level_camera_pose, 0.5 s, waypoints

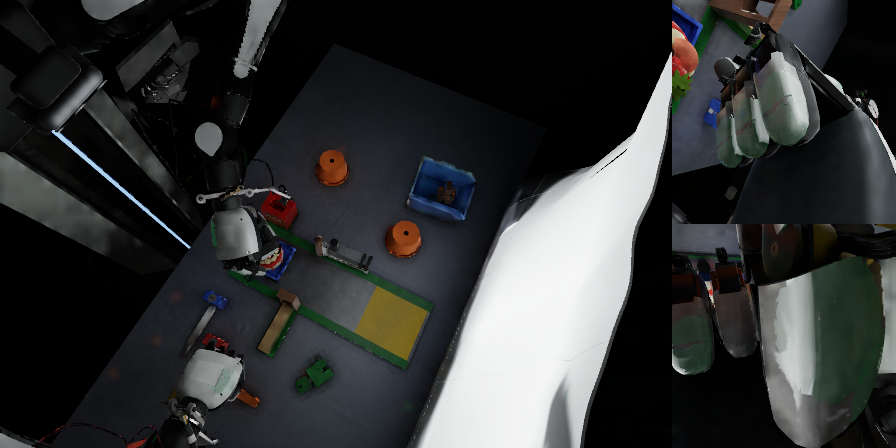R -242 833 2, -44 87 22, -44 0 -90, 21, tips 34 95 72, 35 49 77, 22 75 8, 38 73 -4, 53 71 -16. L -151 762 248, 0 100 0, 4 0 -100, 74, tips 23 -122 81, 24 -24 85, 19 -74 16, 35 -73 4, 52 -73 -8. Camera 850, 0 93 37, 100 0 0
R440708250456587522456500410021t500500500i500500500m500500500r500500500l500500500 L462690312500600500504500400074t500500500i500500500m500500500r500500500l500500500

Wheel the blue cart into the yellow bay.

R440708250456587522456500410027 L455678319497600495537496407080
